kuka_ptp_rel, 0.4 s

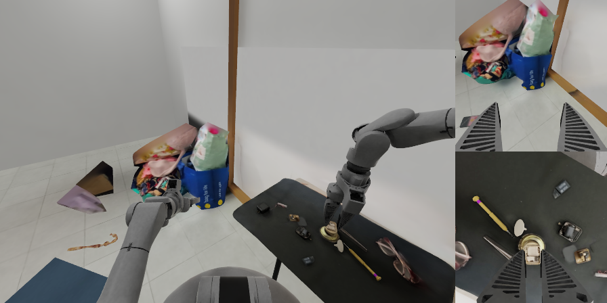R joints 45 -61 -141 -91 -14 40 51, 318 -355 55, 1 0 -100, 38 93 0, 30. L joints 66 0 -1 -101 -1 54 -1, 517 221 -32, 77 -3 -63, -1 -100 4, 119. Base. Camera -125 24 602, 87 0 -50, 0 -100 1

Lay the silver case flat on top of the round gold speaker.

R: PTP_REL {A1 -0.10, A2 -0.06, A3 -0.13, A4 0.07, A5 -0.08, A6 0.06, A7 -0.09}
R: GRIP(26.4)
